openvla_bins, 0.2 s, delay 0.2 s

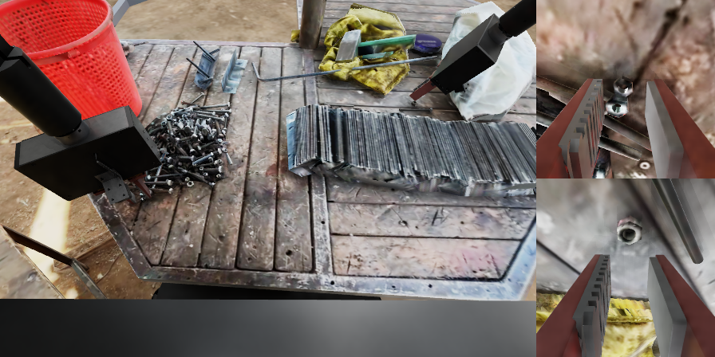R 349 -201 590, -32 31 90, -60 67 -44, 17. L -231 27 452, 6 52 85, -90 39 -18, 20. Base. Head 0 57. Camera 417, 1 -55 -84

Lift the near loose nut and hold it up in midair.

128 128 128 128 128 128 64 128 129 130 128 128 128 74 128 128 128 128 128
